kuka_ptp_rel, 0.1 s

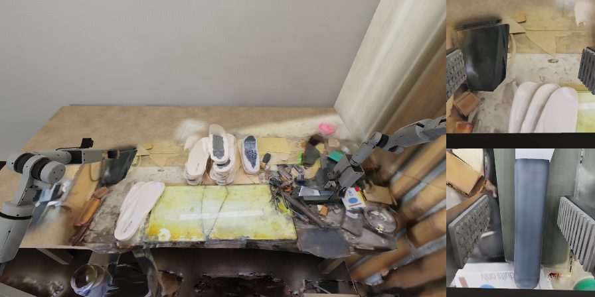R joints -39 63 146 28 -13 41 -116, 592 -474 51, -1 13 -99, 100 -1 -1, 53. L joints 68 98 -92 -108 3 80 -20, 593 430 292, 73 -1 -69, 1 -100 3, 81. Torso joints 153. Base. Camera 57 1 858, 71 0 -71, 0 -100 0

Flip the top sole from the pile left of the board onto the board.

R: PTP_REL {A1 2.46, A2 -2.51, A3 -1.15, A4 5.20, A5 -0.82, A6 -2.79, A7 1.10}
R: GRIP(80.6)
